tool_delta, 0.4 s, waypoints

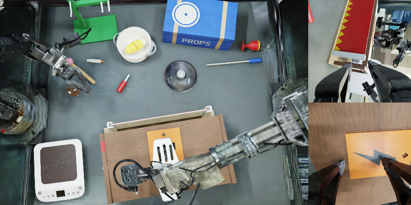R 31 811 1, -2 99 14, -14 -14 98, 63. L -205 816 215, 80 30 -51, 26 -95 -15, 27. Camera 949, -1 98 21, 100 1 0

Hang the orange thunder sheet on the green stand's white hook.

R499517501500500501501 L500500500500500500499
